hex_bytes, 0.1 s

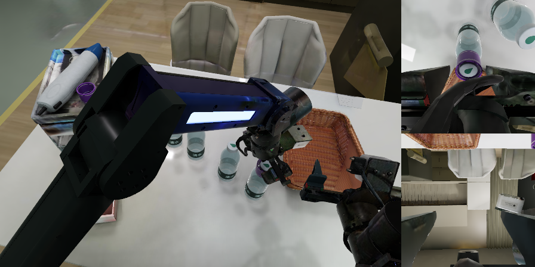R 288 424 236, 16 25 95, -99 -1 17, 84. L 174 524 298, 26 96 8, -31 1 95, 59. Camera 693, 2 80 60, 100 -3 0

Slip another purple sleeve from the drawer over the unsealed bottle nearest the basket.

8008008008008008000008BA81F7897D082977447F
